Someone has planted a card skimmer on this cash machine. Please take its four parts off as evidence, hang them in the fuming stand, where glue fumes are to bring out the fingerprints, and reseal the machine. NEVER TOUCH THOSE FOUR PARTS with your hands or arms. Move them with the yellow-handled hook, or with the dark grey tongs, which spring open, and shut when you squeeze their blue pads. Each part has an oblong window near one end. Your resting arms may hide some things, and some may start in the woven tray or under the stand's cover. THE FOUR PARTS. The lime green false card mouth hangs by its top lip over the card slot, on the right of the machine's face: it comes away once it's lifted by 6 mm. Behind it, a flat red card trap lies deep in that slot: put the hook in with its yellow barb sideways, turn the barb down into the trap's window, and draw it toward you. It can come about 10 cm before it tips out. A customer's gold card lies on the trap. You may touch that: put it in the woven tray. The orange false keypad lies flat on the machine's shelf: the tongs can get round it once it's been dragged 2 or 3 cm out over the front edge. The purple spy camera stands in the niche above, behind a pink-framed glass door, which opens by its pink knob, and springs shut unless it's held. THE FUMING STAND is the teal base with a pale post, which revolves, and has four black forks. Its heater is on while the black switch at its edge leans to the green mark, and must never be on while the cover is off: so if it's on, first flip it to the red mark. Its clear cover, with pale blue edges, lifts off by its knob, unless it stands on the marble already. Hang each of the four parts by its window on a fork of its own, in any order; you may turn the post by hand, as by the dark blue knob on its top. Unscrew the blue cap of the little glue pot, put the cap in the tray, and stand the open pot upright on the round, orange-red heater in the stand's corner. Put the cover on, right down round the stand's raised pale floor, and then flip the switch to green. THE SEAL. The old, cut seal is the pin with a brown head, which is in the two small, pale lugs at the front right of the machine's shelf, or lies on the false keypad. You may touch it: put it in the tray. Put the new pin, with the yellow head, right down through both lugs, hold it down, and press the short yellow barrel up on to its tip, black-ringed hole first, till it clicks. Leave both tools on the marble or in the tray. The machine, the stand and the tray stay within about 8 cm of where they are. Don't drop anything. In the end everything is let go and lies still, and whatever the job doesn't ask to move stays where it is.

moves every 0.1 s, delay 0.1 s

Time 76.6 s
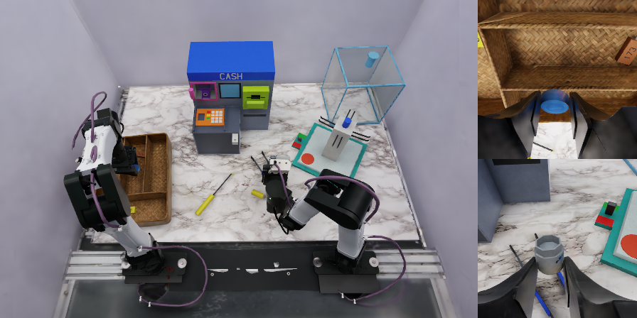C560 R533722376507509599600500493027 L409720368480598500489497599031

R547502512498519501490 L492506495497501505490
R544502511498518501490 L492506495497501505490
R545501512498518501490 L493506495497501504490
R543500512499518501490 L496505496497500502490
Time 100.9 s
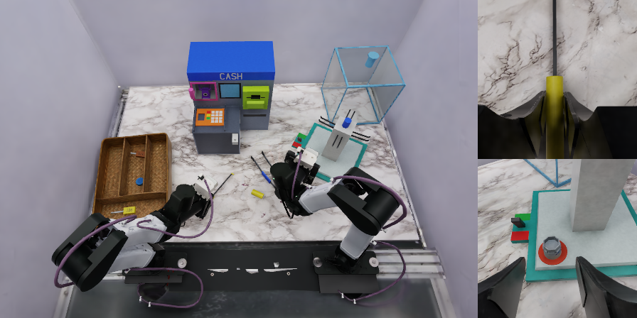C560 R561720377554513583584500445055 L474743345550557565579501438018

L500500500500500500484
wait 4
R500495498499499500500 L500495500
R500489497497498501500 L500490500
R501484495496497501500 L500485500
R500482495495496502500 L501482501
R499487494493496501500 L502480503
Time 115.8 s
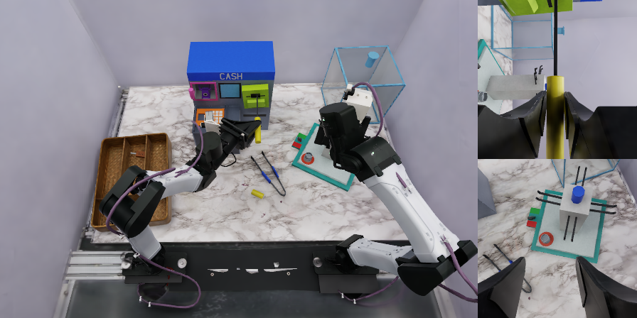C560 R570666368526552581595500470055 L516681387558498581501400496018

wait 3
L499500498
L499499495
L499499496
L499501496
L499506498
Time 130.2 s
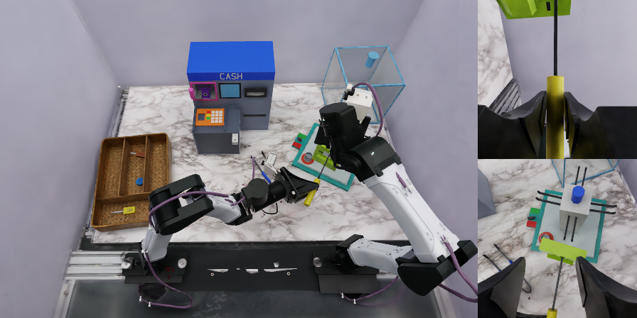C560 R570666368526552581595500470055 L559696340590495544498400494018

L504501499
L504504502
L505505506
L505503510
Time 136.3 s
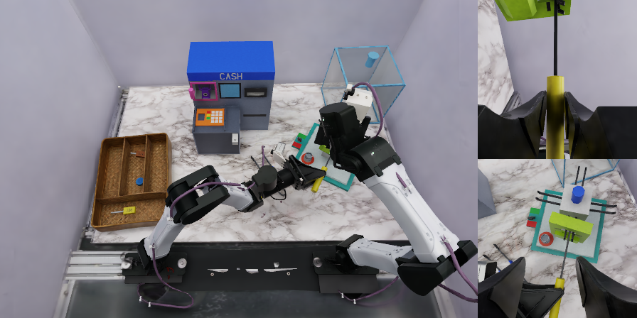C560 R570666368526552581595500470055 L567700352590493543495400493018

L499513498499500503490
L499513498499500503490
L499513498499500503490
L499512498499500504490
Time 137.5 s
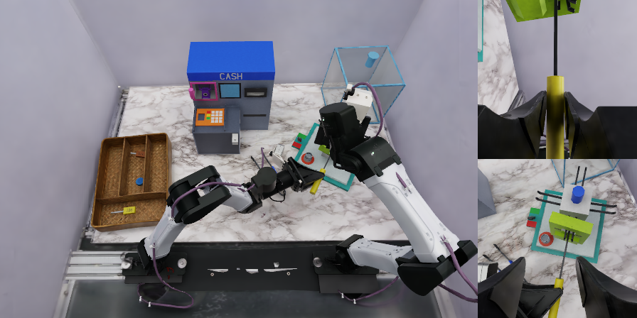C560 R570666368526552581595500470055 L566703351590495543497400494018

hold
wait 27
L499499498
L498499496
L498499496
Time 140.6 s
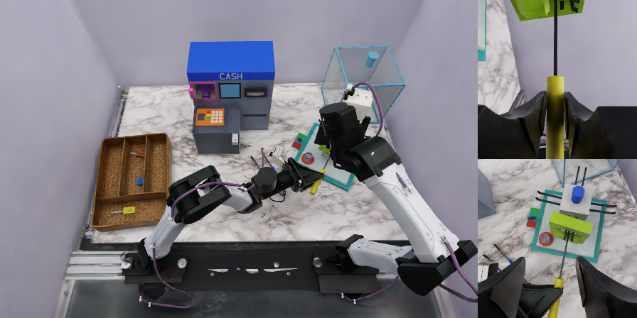C560 R570666368526552581595500470055 L566705351590496543499400494018

L499496498
L500495498
L500495498
L500495498
L500495498
L501495498
L501495499
L499496496
L498496493
L496496491
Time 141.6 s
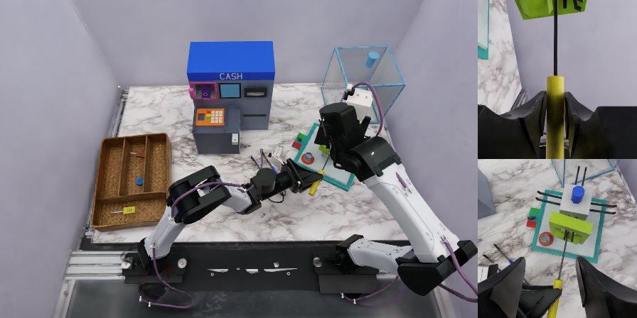C560 R570666368526552581595500470055 L565705351590496543499400494018

L496496490
L496496489
L496495489
L497495489
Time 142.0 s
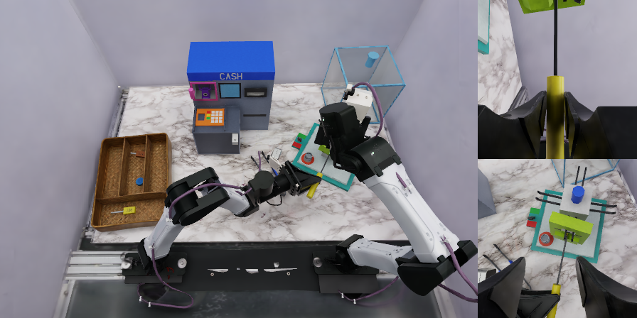C560 R570666368526552581595500470055 L564705348590497543499400495018

L497494490
L497492490
L496491491
L496491491501500497490
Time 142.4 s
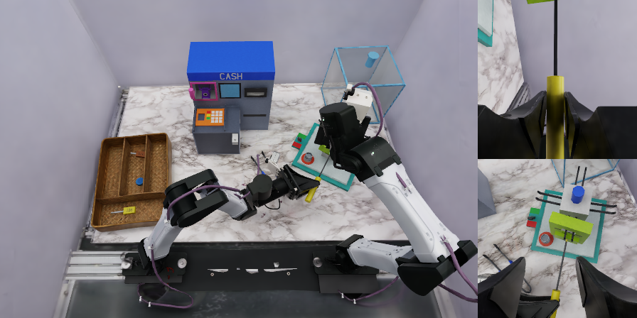C560 R570666368526552581595500470055 L562706345590498543500400495018

L496491491501500497490
L498491493501500497490
L497491493
L497491492
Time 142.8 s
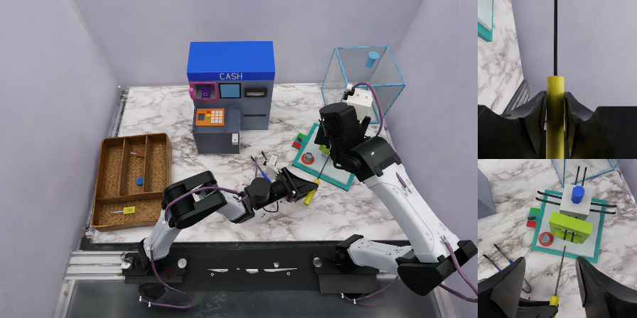C560 R570666368526552581595500470055 L561706343590498543500400495018

L498492493
L499492495
L501492497
L501493499
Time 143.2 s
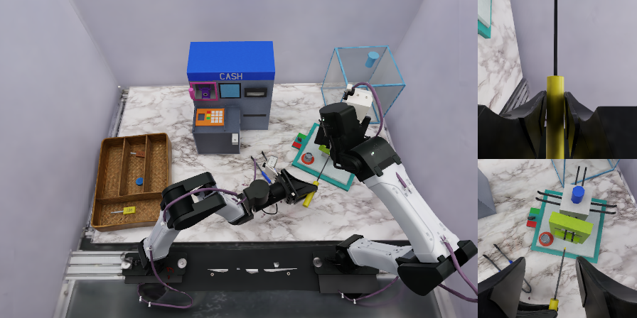C560 R570666368526552581595500470055 L560706342590497543499400495018

L501493499
L501493499
L501493498
L501494498
L501496499
hold
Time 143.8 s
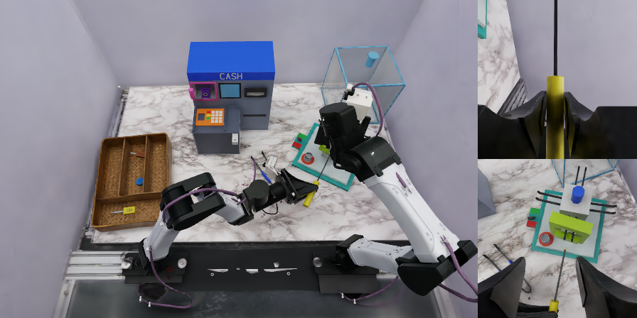C560 R570666368526552581595500470055 L560704341590496543498400494018

hold
hold
hold
R504501515497496500482 L494500496
R508502529494493500482 L489500491
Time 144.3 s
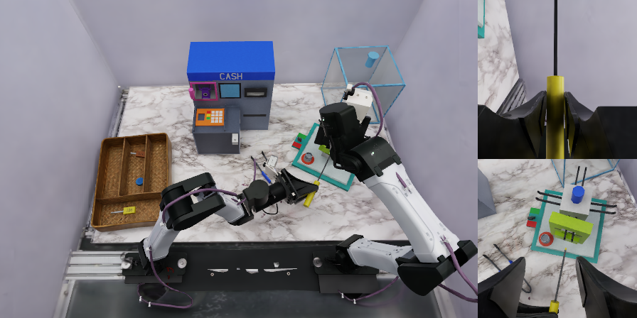C560 R570666368526552581595500470053 L560704341590495543498400494018

R510502542491489500487 L483500487
R501497536494488501500 L487499488
R495495536495484502482 L478496497500497500490
R495494535496483502482 L468494505499494500490
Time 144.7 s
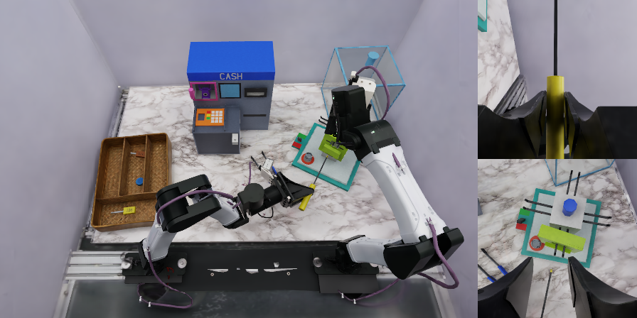C560 R576670377526561575596495471036 L556703338590496543498400494018

R499492542495482502487 L457493510499492500490
R501494536496485502500 L465492511499493500490
R499498533495484501486 L464492516499492499490
R498501530494484501486 L462495516498492500490
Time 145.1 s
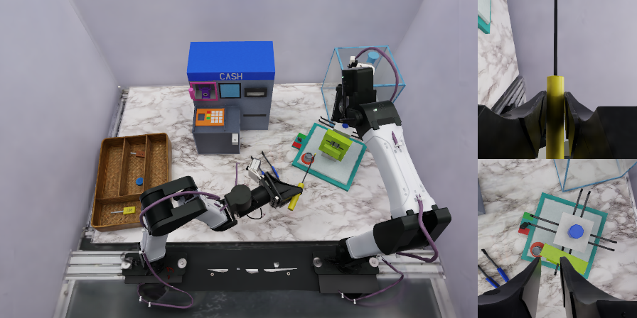C560 R579670389518566573598495481018 L546699338588495547497400494018

R501501533493483501491 L456499516497492502490
R502502527494486501500 L464499514498493501490
R504510526492485501500 L465498513498493501490
R504515525491484502500 L464504512496493503490
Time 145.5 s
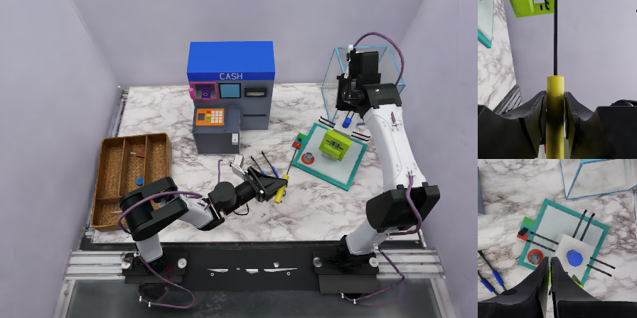C560 R581672399510571570599495491002 L534695343584492554496400493018

R506516531490482502500 L457506514495492504490
R506515525492485502500 L464506513496494504490
R505520521491484502500 L465506513496494504490
R504522517491483502500 L465512511494495505490
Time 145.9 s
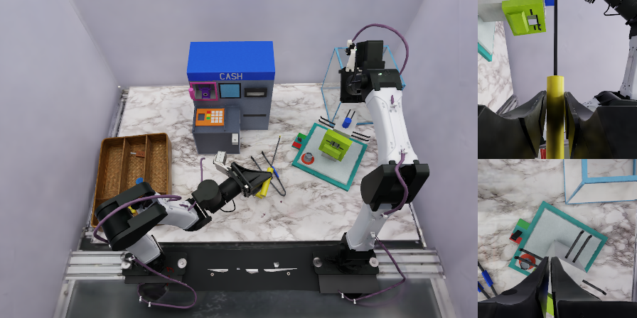C560 R586679409503577563600495501002 L523690347578490561494401492018

R506521521492482503500 L459515511493495506490
R505518518493485503500 L467514509493496506490
R501520509494488503500 L469513507493497506490
R496518502496490502500 L469516506492498506490
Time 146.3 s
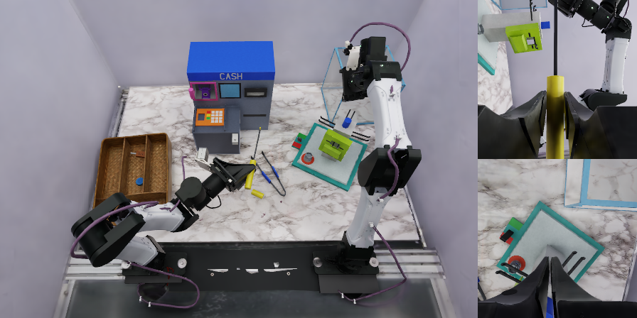C560 R590686416496582557599497512002 L510686351572489568493401491018

R494516500498491503500 L462519508491497507490
R494513500499493503500 L469520508492497507490
R494515502500494503500 L471519507491498506490
R496514503502495502500 L471520506490499507490
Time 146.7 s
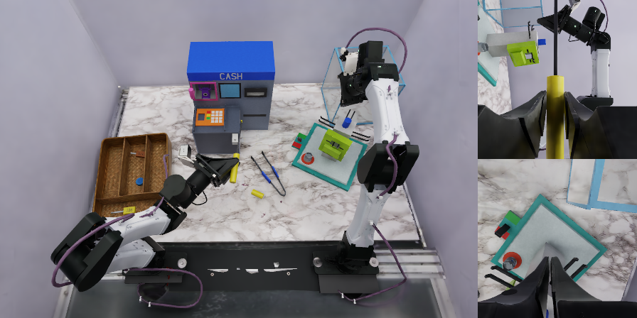C560 R590692415493585552598498518002 L498682354567488573494401490018

R496518503503496502500 L464521508489498507490
R496511502504497502500 L471520507490498506490
R497503503506497503500 L473521505489499505490
R497495505508497502500 L473525506487500505490
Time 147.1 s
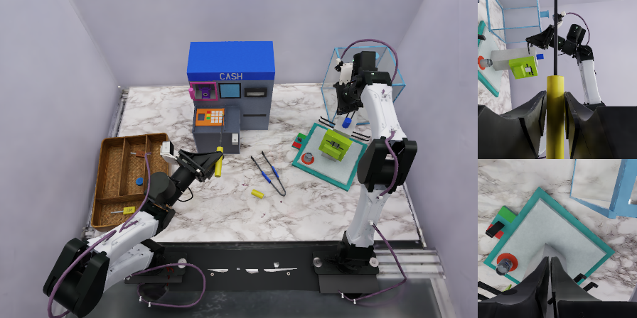C560 R590703415492588547598499519002 L487679357561488578495401489018

R497496505509497502500 L466523508487499505490
R497494503508497502500 L471520507489499504490
R496490503507497502500 L474518506489500503490
R496485502506497502500 L474515507489500503490
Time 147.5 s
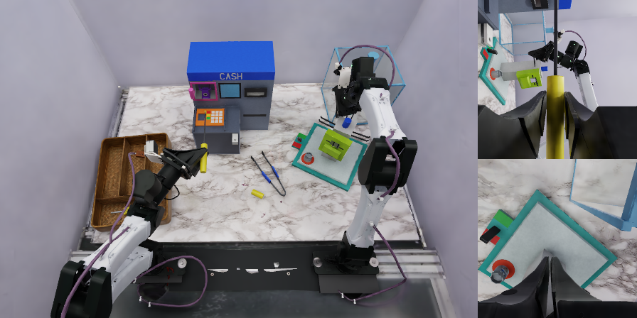C560 R590707415492587549598499519002 L475679361555491583498400491018

R496485501505497502500 L466511509489499502490
R496485500505497502500 L472506508491499501490
R496485500505497502500 L474501508492500500490
R497486500505497502500 L473499508492500500490
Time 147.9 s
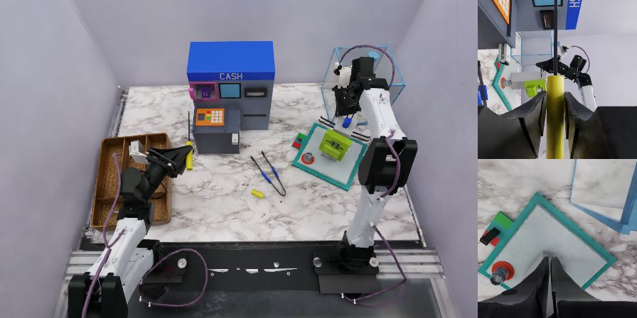C560 R590707416491586551598499519002 L464680364549496587500400495018

R497488499504498502500 L468498510492499500490
R498493500 L471499510493499500490
L478501508493501499490
R499505500 L482505508492502499490
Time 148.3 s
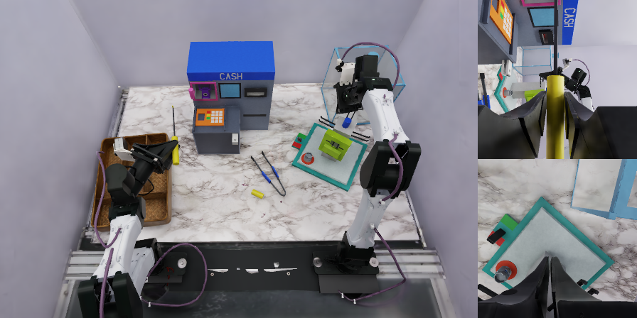C560 R589702416489583555598499521002 L453676366544497590501400496018

R500506500 L482505508492502499490
R500506500 L483504508493501499490
R501505500 L486504507494501498490
R501505500 L490506506494502498490
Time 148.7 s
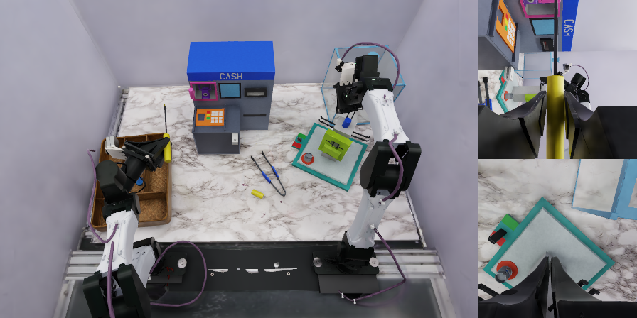C560 R589702416488583555598499521002 L448675368542498591501400497018

R501505500 L490506507494502498490
R500504500 L490504507494502498490
R500504500 L490503507495501499490
R501504500 L490503506495501499490
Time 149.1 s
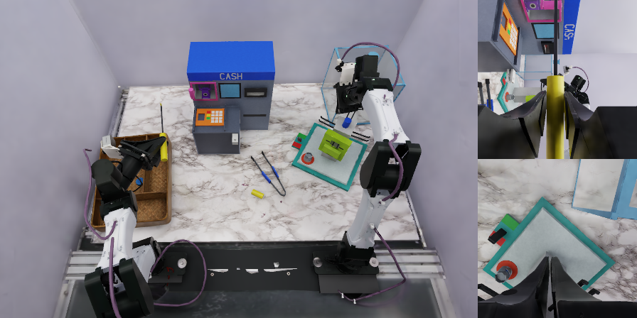C560 R589702416488583555598499521002 L445675368541499591501400498018

R500504500 L492505506494501498490
R500504500 L494507506494502498490
R500504500 L496508506494502498490
R500504500 L497508505494502498490
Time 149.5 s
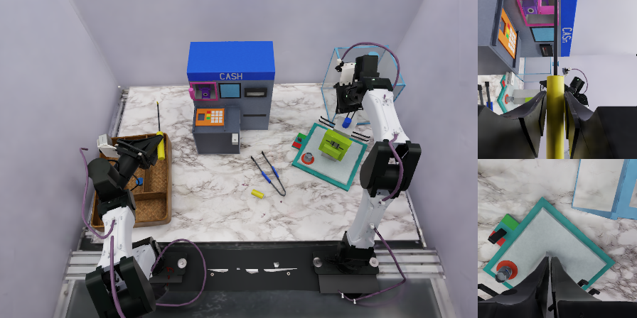C560 R589702416488583555598499521002 L443674369541499591501400498018

R501504500 L497507505494502498490
R500503500 L497507505495501498490
L497507504495501499490
L499506502496501499490
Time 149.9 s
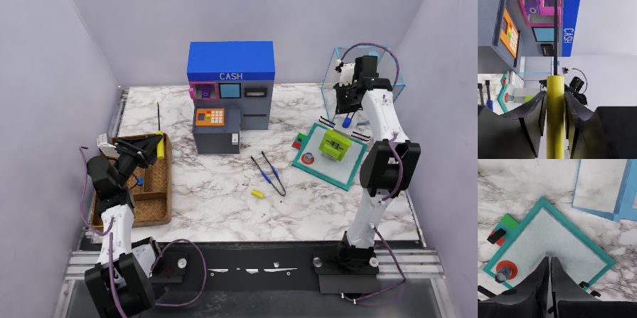C560 R589703416488583554598500521002 L443674370542501591500400501018

L500503500
hold
hold
hold
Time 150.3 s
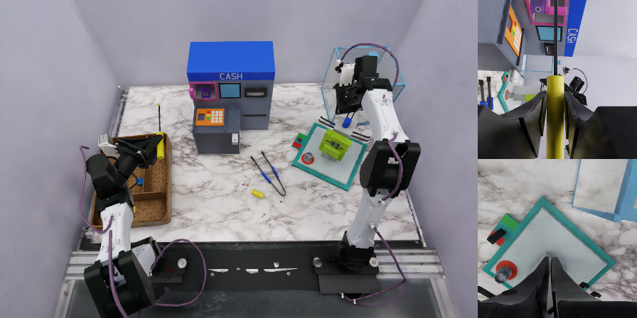C560 R589703416488583554598500521002 L443676370542503590499400504018

R509499495
R518499490
R525498487
R529492487
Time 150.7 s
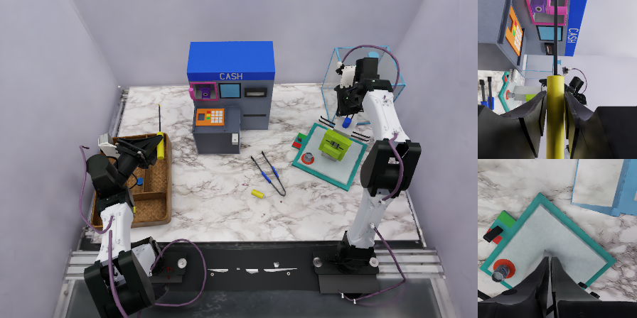C560 R591705415489584553598500521002 L443676370543503590500400504018

R528490480
R524488477
R519485474502497500500
R516481473503497500500
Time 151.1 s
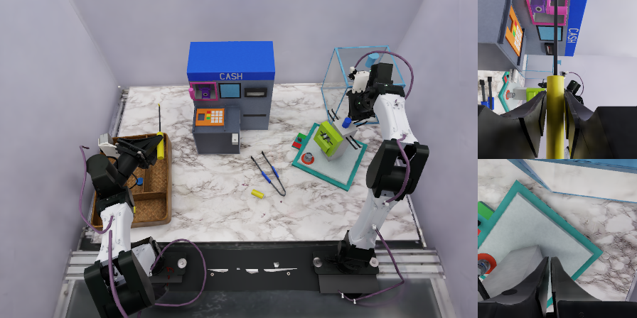C560 R601708411490585551598501518002 L443676370543503590500400504018

R515480471503497499500
R515480471504498498500
R514482470504498498500
R512484468504498498500
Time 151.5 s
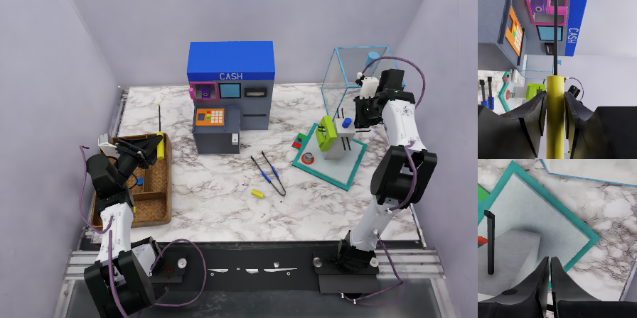C560 R605707403489585551598502519002 L443676370543503590500400504018

R504484469504497499500
R497484470504497499500
R492484471505497499500
R489485471505497500500
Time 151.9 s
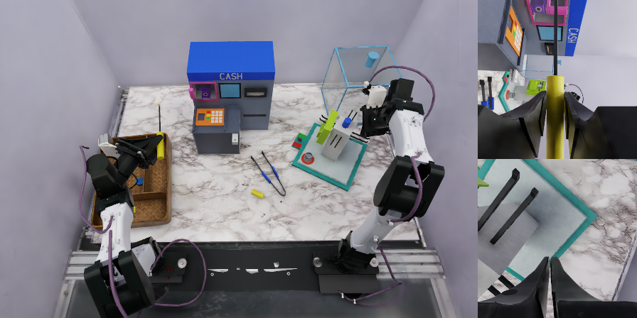C560 R607707393490586550598500519002 L443676370543503590500400504018

R486485473505498500500
R483486475505498500500
R479487478505498500500
R476489478503498501500
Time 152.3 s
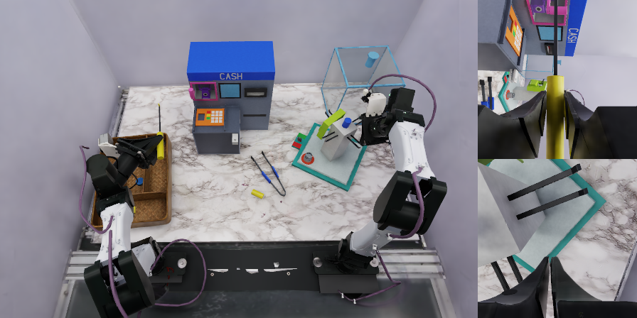C560 R604705384490585552598499519002 L443676370543503590500400504018

R472490481
R470490485
R469491488
R469491490
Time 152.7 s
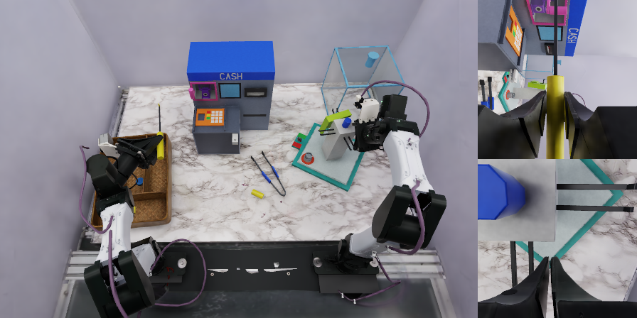C560 R597705379488585552597500522002 L443676370543503590500400504018

R470491495503502500500
R471491497503503500500
R481491499503503500500
R490491500503503500500
